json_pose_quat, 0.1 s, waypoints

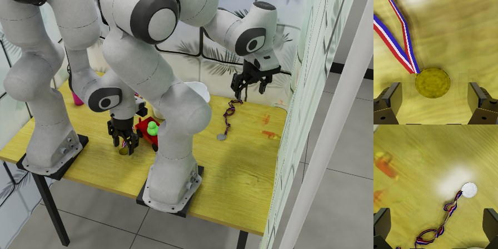R 273 -408 216, 0 1 -100, -65 76 1, 85. L 54 -6 26, -14 3 -99, -32 -95 2, 62. Camera -766 -518 1025, 69 23 -68, 32 -95 1
{"right": {"position": [0.273, -0.408, 0.216], "rotation": [0.001, 0.346, -0.938, -0.004], "gripper": 0.085}, "left": {"position": [0.054, -0.006, 0.026], "rotation": [0.004, -0.984, 0.164, 0.071], "gripper": 0.062}}

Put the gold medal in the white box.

{"right": {"rotation": [-0.001, 0.350, -0.937, -0.002]}, "left": {"position": [0.055, -0.005, 0.021], "rotation": [0.009, -0.983, 0.171, 0.068]}}
